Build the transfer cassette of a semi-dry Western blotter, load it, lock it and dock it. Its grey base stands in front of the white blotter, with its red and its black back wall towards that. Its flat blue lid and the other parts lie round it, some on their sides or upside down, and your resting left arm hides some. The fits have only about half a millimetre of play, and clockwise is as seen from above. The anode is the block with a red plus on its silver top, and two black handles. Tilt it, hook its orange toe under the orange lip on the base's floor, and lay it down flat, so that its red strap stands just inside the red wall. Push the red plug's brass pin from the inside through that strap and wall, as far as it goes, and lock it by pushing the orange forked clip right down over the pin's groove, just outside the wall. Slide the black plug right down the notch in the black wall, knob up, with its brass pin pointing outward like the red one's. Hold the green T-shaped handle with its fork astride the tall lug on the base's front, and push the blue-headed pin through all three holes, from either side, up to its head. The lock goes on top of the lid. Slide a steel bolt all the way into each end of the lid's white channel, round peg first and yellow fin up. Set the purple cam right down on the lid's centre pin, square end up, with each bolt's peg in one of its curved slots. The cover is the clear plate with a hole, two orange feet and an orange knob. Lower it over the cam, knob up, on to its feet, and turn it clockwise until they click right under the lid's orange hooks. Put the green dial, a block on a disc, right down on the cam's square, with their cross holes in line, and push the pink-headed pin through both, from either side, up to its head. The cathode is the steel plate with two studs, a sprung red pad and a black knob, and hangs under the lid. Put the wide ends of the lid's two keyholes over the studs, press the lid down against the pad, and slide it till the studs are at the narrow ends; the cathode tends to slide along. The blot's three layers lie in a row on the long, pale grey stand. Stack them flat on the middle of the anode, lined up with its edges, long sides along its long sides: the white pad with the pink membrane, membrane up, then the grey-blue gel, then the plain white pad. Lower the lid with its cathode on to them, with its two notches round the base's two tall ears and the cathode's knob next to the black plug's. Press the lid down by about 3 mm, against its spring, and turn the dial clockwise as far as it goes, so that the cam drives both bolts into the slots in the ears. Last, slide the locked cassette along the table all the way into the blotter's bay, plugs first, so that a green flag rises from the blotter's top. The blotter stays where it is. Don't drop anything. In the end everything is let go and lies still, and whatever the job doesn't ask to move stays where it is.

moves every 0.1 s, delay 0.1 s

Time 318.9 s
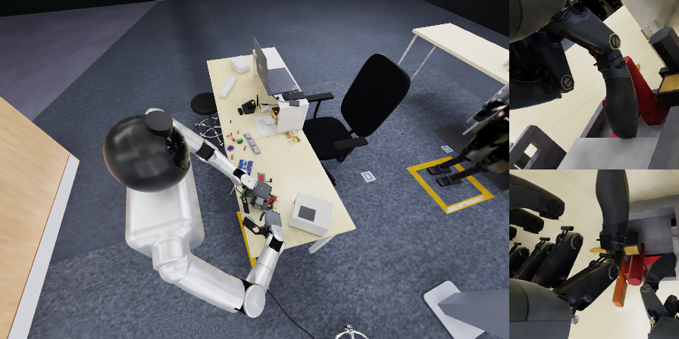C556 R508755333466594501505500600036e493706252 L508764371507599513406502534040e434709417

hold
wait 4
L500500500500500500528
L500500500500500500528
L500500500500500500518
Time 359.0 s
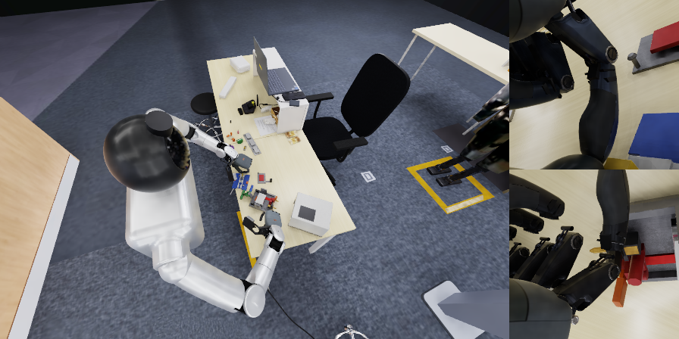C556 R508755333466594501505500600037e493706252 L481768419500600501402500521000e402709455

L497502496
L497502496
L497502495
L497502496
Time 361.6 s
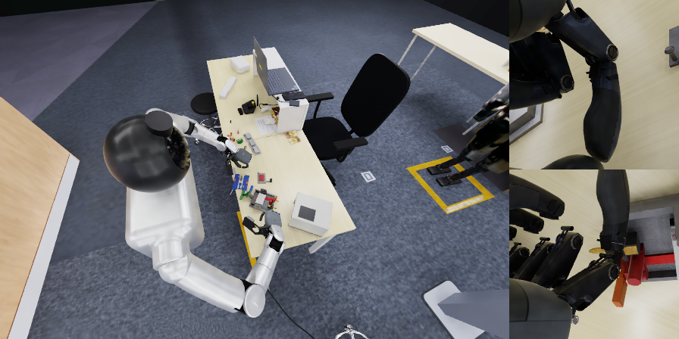C556 R508755333466594501505500600037e493706252 L479762426492600504403491524003e402705460

L504495519503500502500
L504496519503499502500
L504496518502499502500
L503496516
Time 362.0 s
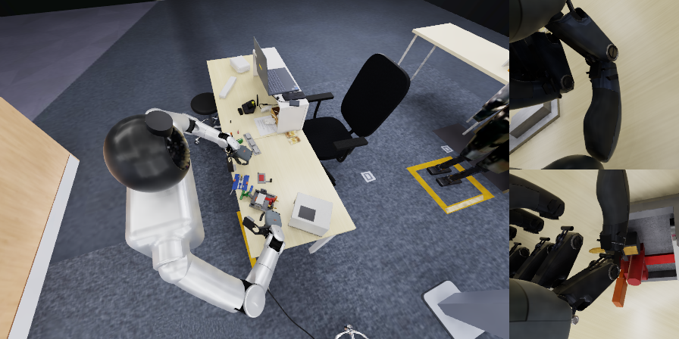C556 R508755333466594501505500600037e493706252 L478762433487599508404485524003e403703463

L503495516502500501508
L503496517502500502508
L503496518502500502506
L503496517503500502500
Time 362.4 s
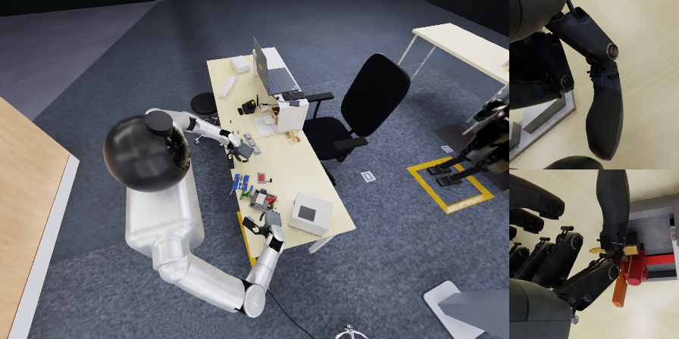C556 R508755333466594501505500600037e493706252 L478761438483598510405481524006e404701465

L503496517503500502500
L503496515
L502496516502500502510
L502497517502500503510
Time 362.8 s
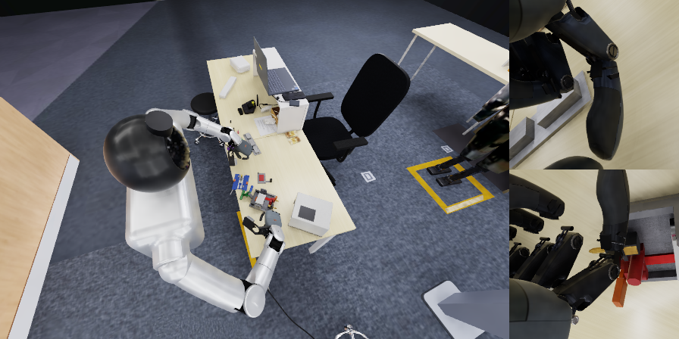C556 R508755333466594501505500600037e493706252 L478761444479597512406477524008e405699467

L503496518503500502507
L503496518503500502505
L503496517502500502505
L503496512
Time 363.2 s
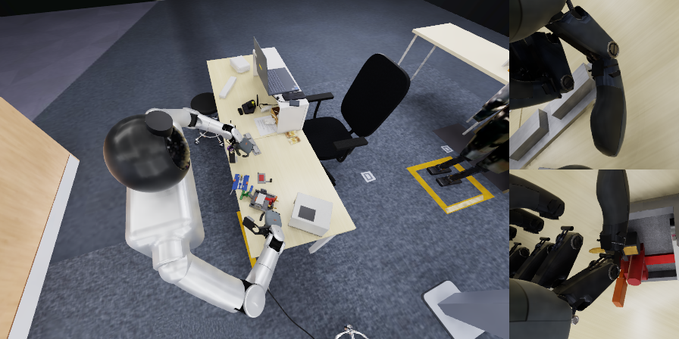C556 R508755333466594501505500600037e493706252 L478761449474595515407471524013e407696468

L503496512502500500510
L502497515502500502510
L502496518503500502507
L503495518503500502505
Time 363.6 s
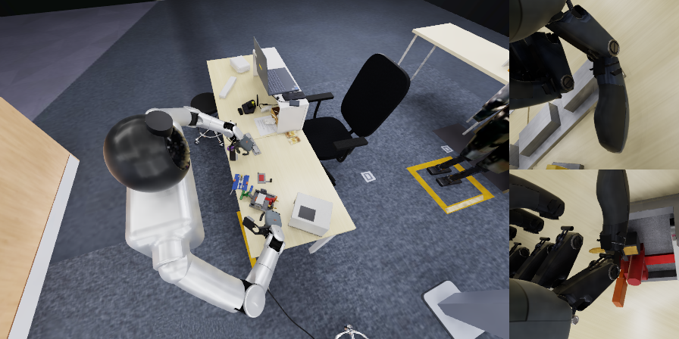C556 R508755333466594501505500600037e493706252 L477760453472594516408468524019e408695469

L502496518502500502500
L503496512
L503496512502500501508
L503496515502500502508
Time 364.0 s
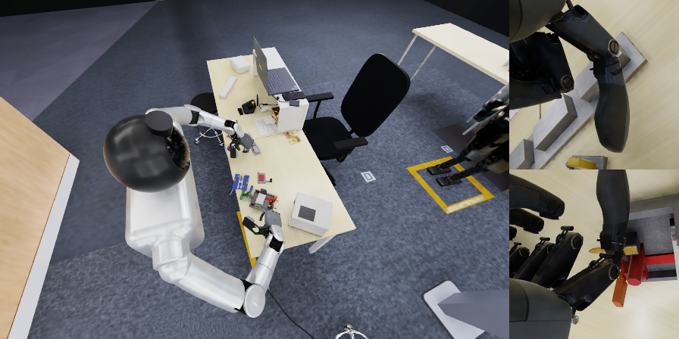C556 R508755333466594501505500600037e493706252 L477760459468593519410464524021e409693470

L503496517502500502506
L502496517502500502505
L502496516503500502505
L503495515
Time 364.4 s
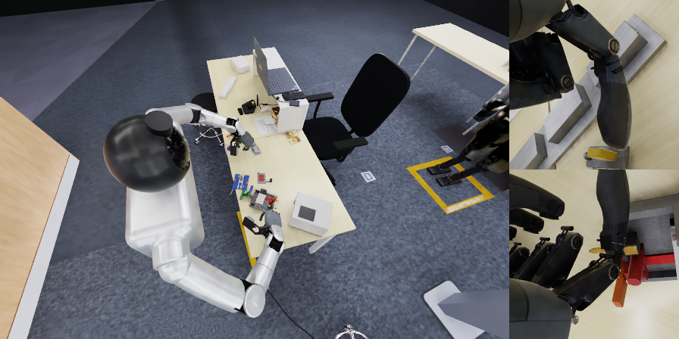C556 R508755333466594501505500600037e493706252 L477760464464591521412460524024e411691471

L503496510
L503496510501500500500
L502497511502500501500
L503496511502500501500
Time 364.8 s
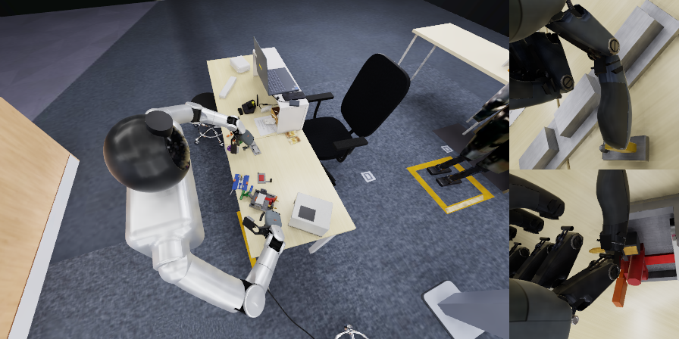C556 R508755333466594501505500600037e493706252 L476759468462590523413457524024e412690471

L503496509
L503496509501500500500
L503497508501500501500
L503497508
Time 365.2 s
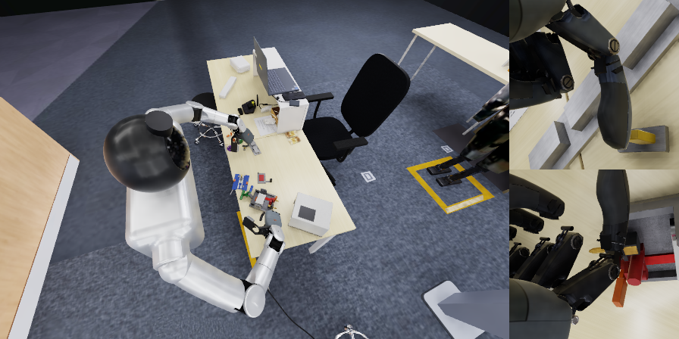C556 R508755333466594501505500600037e493706252 L476759472460588525414454523024e414689472

L504496506501500500500
L503497506
L503497505
L503497505501501500500
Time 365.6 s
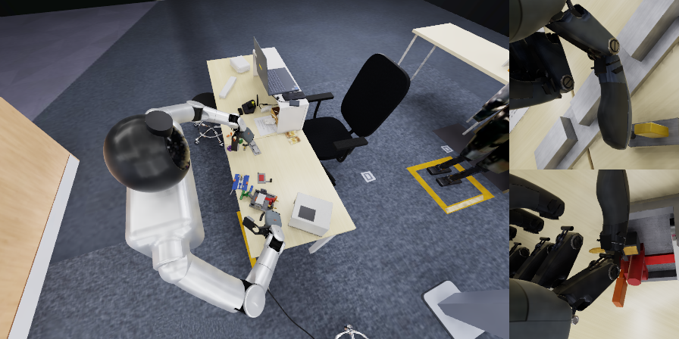C556 R508755333466594501505500600037e493706252 L476759474458587526415453523024e415688472

L504497505
L504497504
L503497504
L503497505501500500500
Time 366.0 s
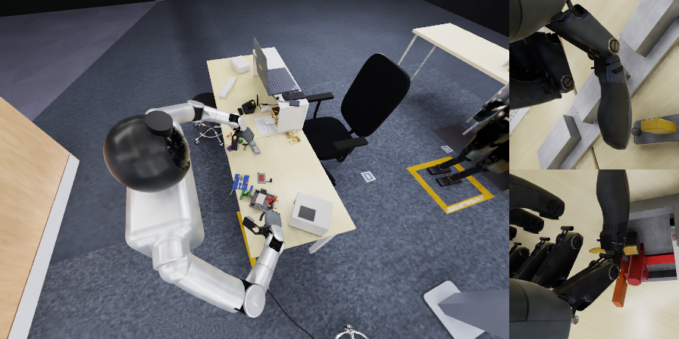C556 R508755333466594501505500600037e493706252 L476759475458587526416452523024e415688472

L503497506
L504497504
L503497504
L503497504
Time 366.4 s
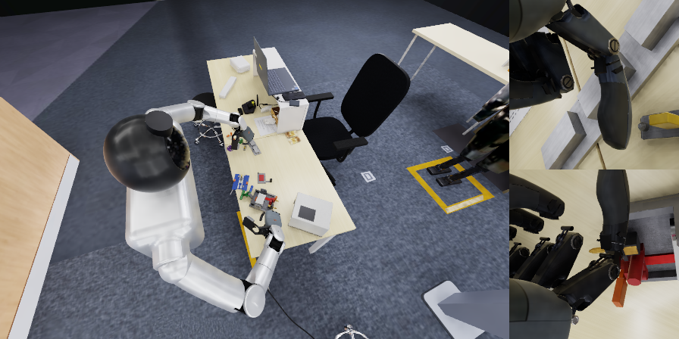C556 R508755333466594501505500600037e493706252 L476759476457586527416451523024e416687472

L503497505501500500500
L503497505
L504497503
L503497502
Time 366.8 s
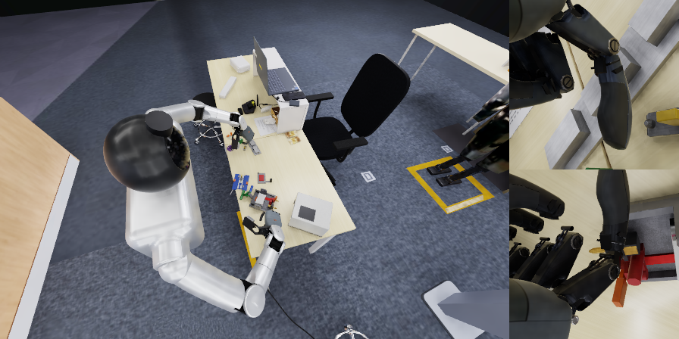C556 R508755333466594501505500600037e493706252 L476759478456585528417450523024e417687472

L503497501
L503497501
L503497501
L503497501
L502498500
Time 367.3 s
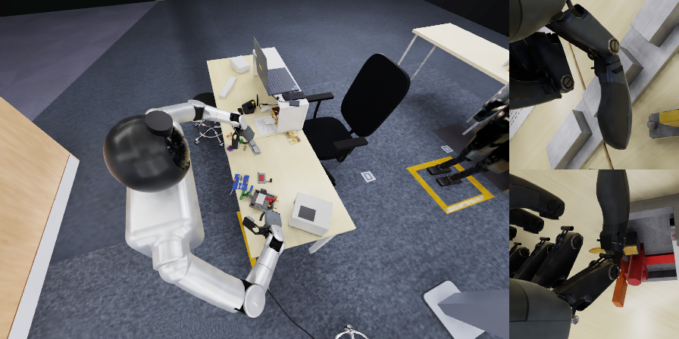C556 R508755333466594501505500600037e493706252 L476758478456586528416450523025e417687472

hold
hold
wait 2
L503496499498499493500
L506492496495499485500
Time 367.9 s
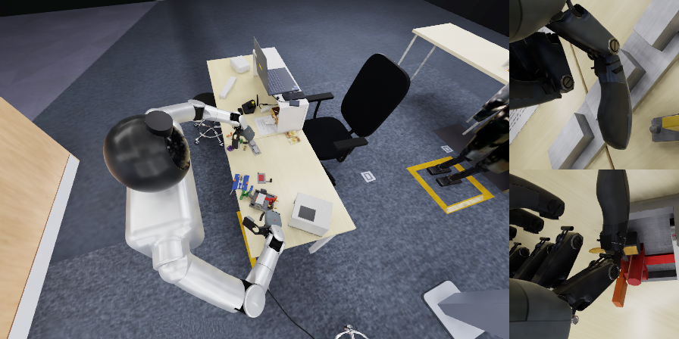C556 R508755333466594501505500600037e493706252 L477757478459587527415453523025e416687472

L504499496494498483500
L502507496495498484500
L502511495495498485500
L502512495494498485500
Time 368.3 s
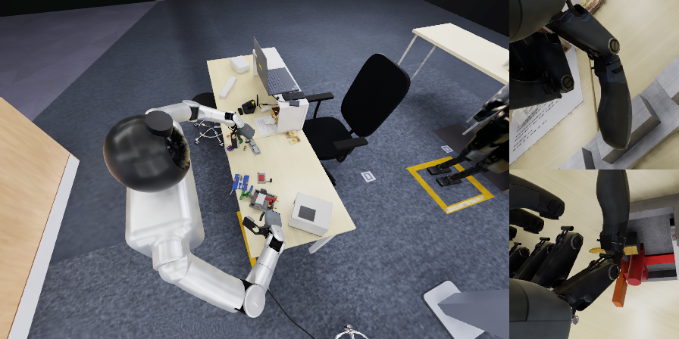C556 R508755333466594501505500600037e493706252 L481757476482596520405478524025e408689473

L500509497496499491500
L497510499498499496500
L500510498498499496500
L500512497498499497500
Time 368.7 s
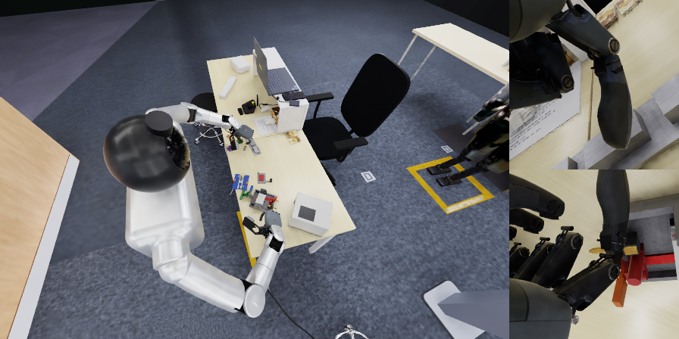C556 R508755333466594501505500600037e493706252 L482760475496599516403492523025e404692472

L501510497498499497500
L500509497499500497500
L500509497499500498500
L500508497498500498500
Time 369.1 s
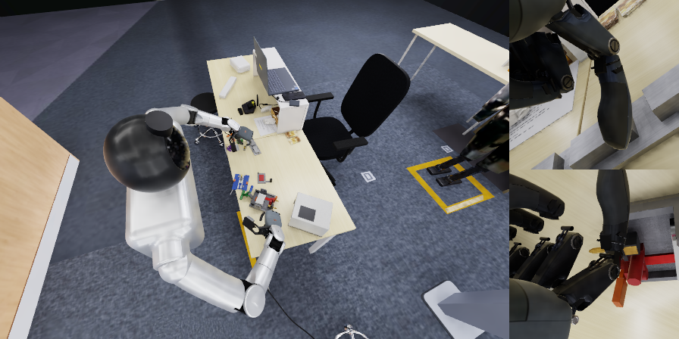C556 R508755333466594501505500600037e493706252 L483763475501599514403497522025e405694471

L500506498
L499507498
L499506498
L499506498
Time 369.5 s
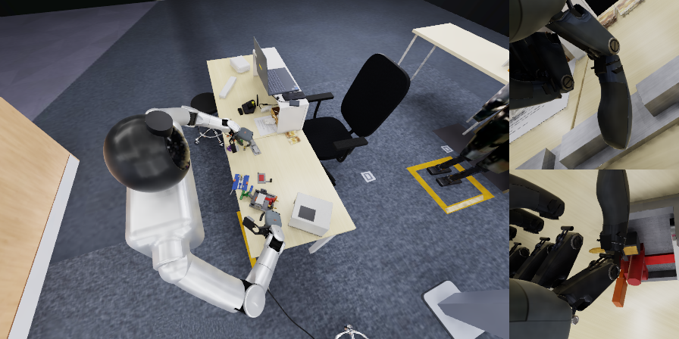C556 R508755333466594501505500600037e493706252 L483765475503599513402500522025e405695469

L499506498
L499506498
L499506498
L499505498
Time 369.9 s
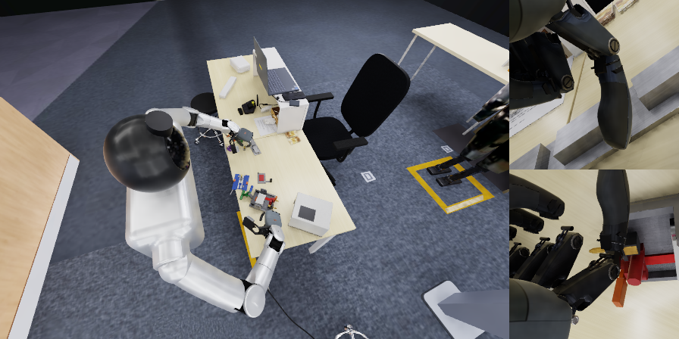C556 R508755333466594501505500600037e493706252 L483766475503599513402500522025e406696469

L499505498
L499505498
L500505498
L500505498
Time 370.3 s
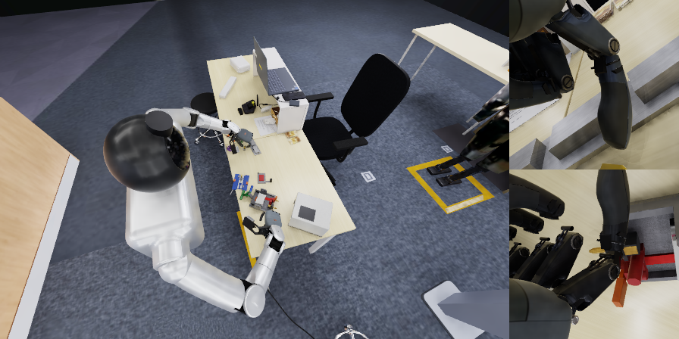C556 R508755333466594501505500600037e493706252 L483768475502599513402500522025e406696468

L500504498
L500504498
L500504498
L500503498
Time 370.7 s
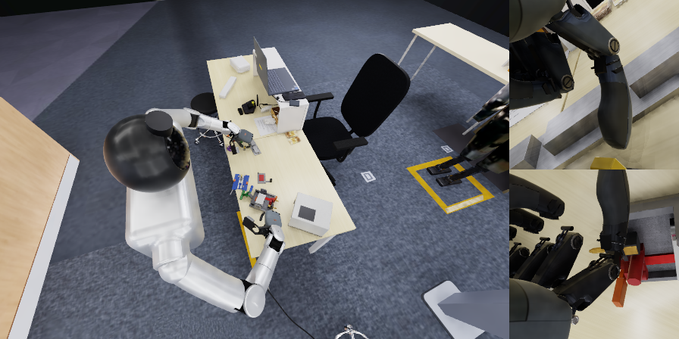C556 R508755333466594501505500600037e493706252 L483769475502599513402499522025e407697467

L499502498
L499501498
L499501498
L499502498
